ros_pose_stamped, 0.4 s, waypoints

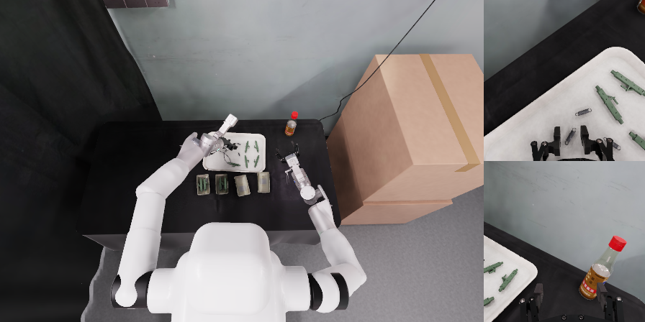R 598 -234 118, 95 30 -10, 32 -88 35, 71. L 664 22 40, 51 -39 -77, -61 -79 0, 27. Camera -4 -22 1184, 45 -1 -90, 1 -100 1
right_pose: {position: {x: 0.5983, y: -0.2344, z: 0.1177}, orientation: {x: 0.701, y: 0.246, z: 0.669, w: 0.018}}
right_gripper: {position: 0.0706}
left_pose: {position: {x: 0.6644, y: 0.0225, z: 0.0403}, orientation: {x: 0.890, y: -0.302, z: 0.323, w: 0.111}}
left_gripper: {position: 0.0270}

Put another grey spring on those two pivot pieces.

left_pose: {position: {x: 0.6632, y: 0.0228, z: 0.0177}, orientation: {x: 0.889, y: -0.305, z: 0.322, w: 0.112}}
left_gripper: {position: 0.0276}
